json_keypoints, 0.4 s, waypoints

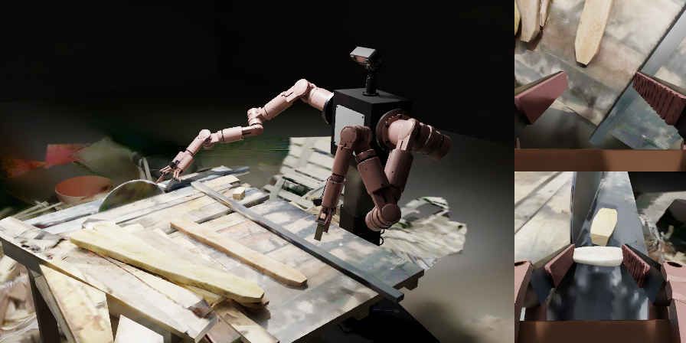R 735 -464 20, 74 35 -58, 48 -88 8, 62. L 385 440 141, 24 0 -97, -66 -73 -17, 81. Camera 1027 1613 838, -32 -88 -34, -94 34 0
{"right": {"points": [646.9, -505.4, 90.3, 715.6, -428.0, 16.9, 754.7, -499.8, 23.7]}, "left": {"points": [355.6, 439.7, 257.5, 351.3, 403.0, 132.6, 418.3, 477.1, 149.6]}}

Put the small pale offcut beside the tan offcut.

{"right": {"points": [645.5, -504.8, 99.3, 723.9, -445.3, 27.5, 743.6, -481.4, 31.0]}, "left": {"points": [355.5, 439.8, 257.6, 351.4, 403.0, 132.7, 418.4, 477.0, 149.8]}}
